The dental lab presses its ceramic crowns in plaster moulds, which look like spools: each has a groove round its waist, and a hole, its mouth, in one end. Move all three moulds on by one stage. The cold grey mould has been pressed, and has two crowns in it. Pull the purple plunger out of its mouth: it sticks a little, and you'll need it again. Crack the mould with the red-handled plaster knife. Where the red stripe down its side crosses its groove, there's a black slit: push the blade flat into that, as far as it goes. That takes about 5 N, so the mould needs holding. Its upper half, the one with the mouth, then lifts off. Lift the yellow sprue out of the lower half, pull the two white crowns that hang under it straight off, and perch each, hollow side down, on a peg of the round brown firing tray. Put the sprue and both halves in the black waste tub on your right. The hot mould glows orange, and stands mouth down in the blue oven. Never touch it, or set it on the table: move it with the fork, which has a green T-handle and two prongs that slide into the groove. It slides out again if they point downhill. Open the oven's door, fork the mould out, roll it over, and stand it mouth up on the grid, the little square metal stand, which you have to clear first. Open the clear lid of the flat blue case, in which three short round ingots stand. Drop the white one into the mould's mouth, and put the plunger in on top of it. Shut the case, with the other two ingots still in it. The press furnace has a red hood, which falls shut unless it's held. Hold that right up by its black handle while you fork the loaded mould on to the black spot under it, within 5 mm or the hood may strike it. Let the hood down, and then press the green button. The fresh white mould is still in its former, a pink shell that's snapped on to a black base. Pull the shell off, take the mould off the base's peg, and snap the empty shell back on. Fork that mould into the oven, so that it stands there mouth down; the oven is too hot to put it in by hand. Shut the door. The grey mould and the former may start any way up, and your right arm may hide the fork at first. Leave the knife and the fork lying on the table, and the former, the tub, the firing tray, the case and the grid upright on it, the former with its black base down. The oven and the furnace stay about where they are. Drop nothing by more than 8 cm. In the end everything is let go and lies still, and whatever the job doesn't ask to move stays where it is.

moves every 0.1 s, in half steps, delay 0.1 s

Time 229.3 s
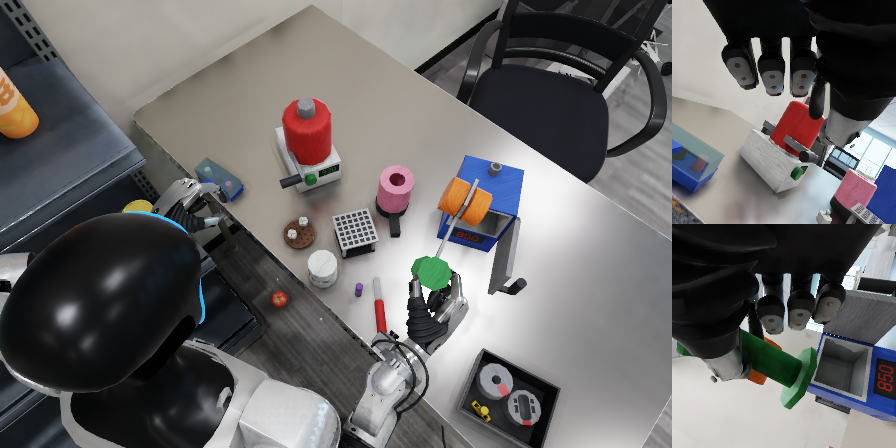C563 R534649304468468589406525475020e497664227 L453662337586551509514461591020e384636292

R479508506485504450490
R481516506483504451490
R480522504485502450490
R480524504485500450490
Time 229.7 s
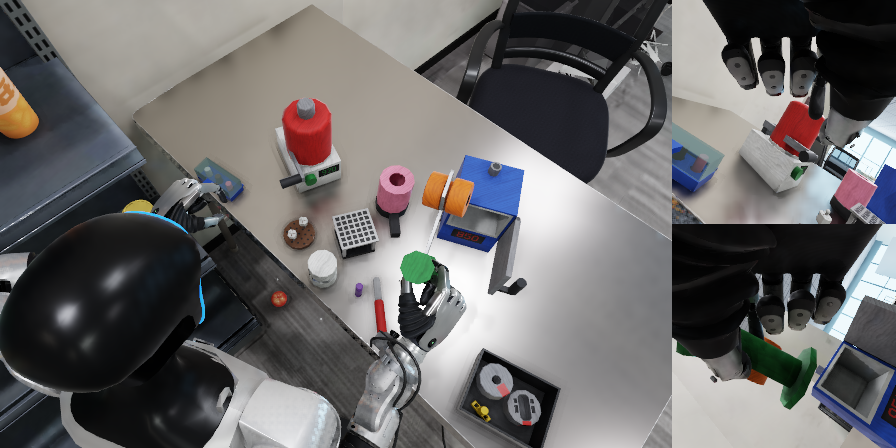C563 R531650305461486591417548472020e499663227 L453662337586551509514461591020e384636292

R482530503485500452490
R484532503483500453490
R484534503483498453490
R484534501483496453490
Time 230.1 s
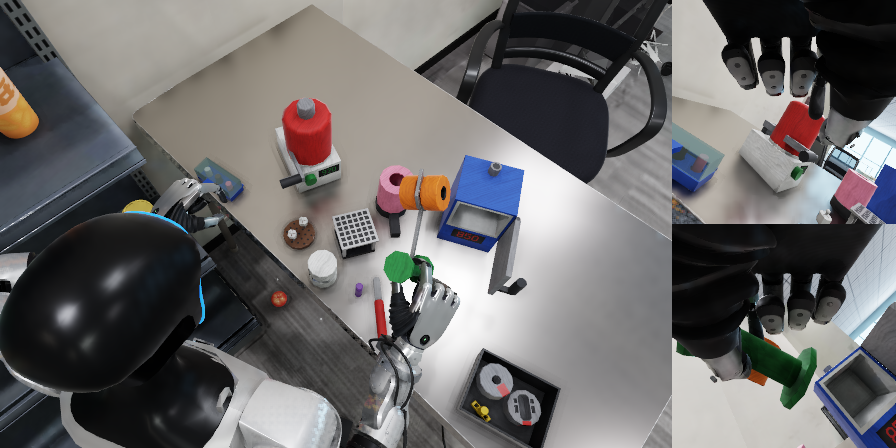C563 R527655307458506591434566465020e502663227 L453662337586551509514461591020e384636292

R484534501483496453490
R484534501483498453490
R484534501485498452490
R485534500485498452490
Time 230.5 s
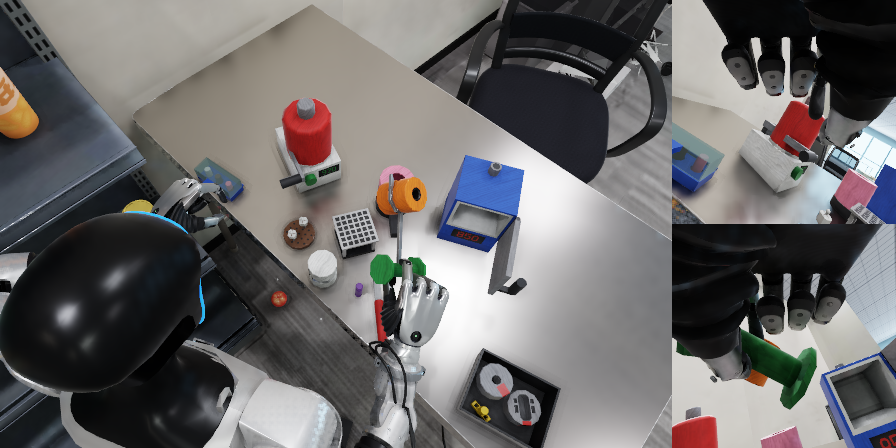C563 R524659308459526587456578456020e504662226 L453662337586551509514461591020e384636292

R486536502483496453490
R484536503483496453490
R484534501486496454490
R484532501486498454490
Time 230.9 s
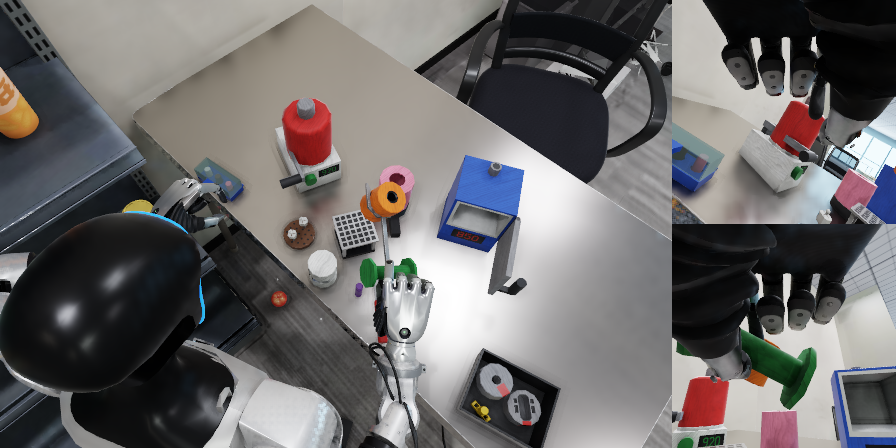C563 R521666308465546582480582446020e506661226 L453662337586551509514461591020e384636292

R484530501488496454490
R484526501488496455490
R489522499490498467490
R491516499492498475490
